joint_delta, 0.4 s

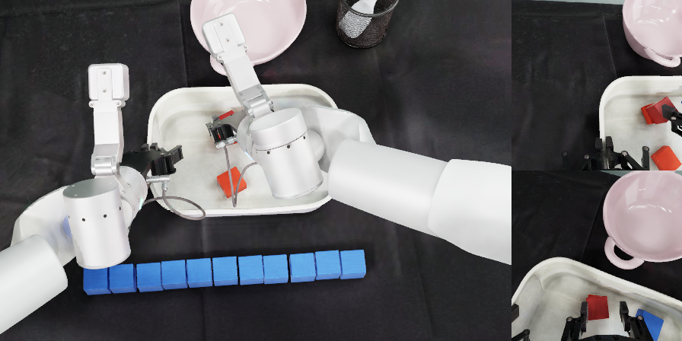R joints 75 16 -98 -74 111 25 -44, 556 23 77, 55 21 -81, 36 -93 0, 41. L joints -57 42 84 -96 -104 13 48, 515 139 67, 64 -14 -76, -4 -99 15, 4. Camera 91 22 1110, 35 -2 -94, -6 -100 0

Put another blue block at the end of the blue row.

R488523544450573424341504 L500500500500500500500496
